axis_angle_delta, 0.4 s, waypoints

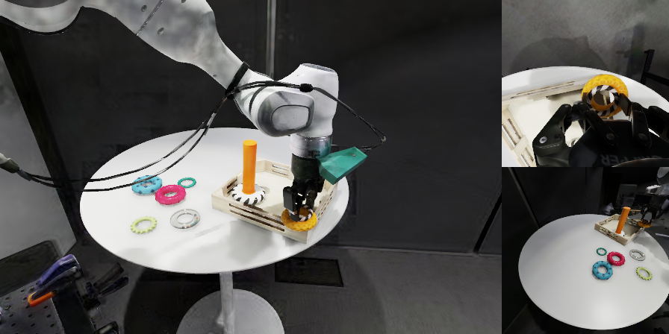R 670 -163 84, 0 -1 -100, -100 -3 0, 60. Camera 189 -478 520, 61 63 -48, 72 -69 0

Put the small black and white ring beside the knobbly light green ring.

position: -0.4 0.2 1.3; rotation: 0.34 -0.94 0.08 0.1; gripper: 1.9
